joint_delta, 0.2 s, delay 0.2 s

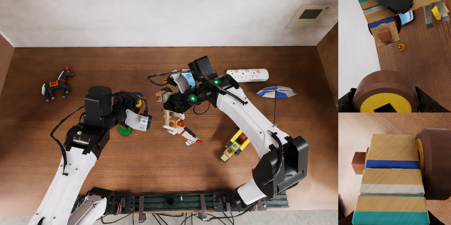R joints 24 99 84 -49 -37 -5, 329 13 195, 7 69 -72, 64 -59 -50, 31. L joints -13 63 53 -26 20 95, 320 119 244, 66 -50 -56, -54 21 -82, 51. Camera 14 29 860, 39 -2 -92, -2 -100 1

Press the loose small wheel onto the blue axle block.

R500500500500500500469 L452483457568511546459
